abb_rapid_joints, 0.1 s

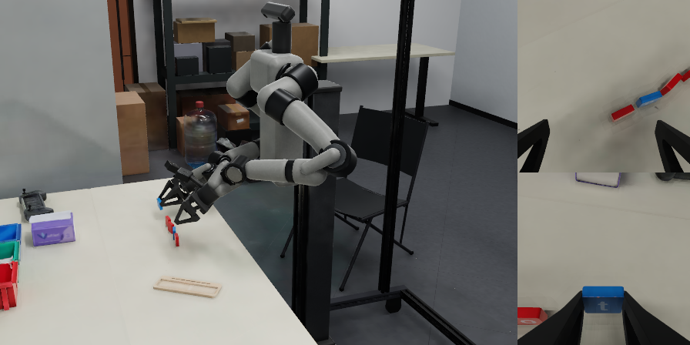R joints 46 27 -12 -138 -2 23 13, 398 -136 62, 88 2 -47, 8 -99 10, 31. L joints 24 67 -16 -149 40 35 15, 383 113 115, 63 -39 -67, -53 -85 -1, 87. Torso joints 706. Base. Camera 728 1685 830, -33 -88 -34, -94 35 0
T_ROB_R: MoveAbsJ [46.5,27.2,-12.3,-137.9,-1.7,23.2,13.3], vmax, fine, tool0;
T_ROB_R: g_MoveTo 30.6;
T_ROB_L: MoveAbsJ [24.1,67.3,-15.8,-149.1,39.7,34.6,15.2], vmax, fine, tool0;
T_ROB_L: g_MoveTo 87.3;
Set_torso [706.3];
Set_base [0.0,0.0,0.0];

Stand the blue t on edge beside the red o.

T_ROB_R: MoveAbsJ [49.0,23.6,-12.6,-136.8,-4.3,19.2,12.4], vmax, fine, tool0;
T_ROB_R: g_MoveTo 0.0;
T_ROB_L: g_MoveTo 88.1;
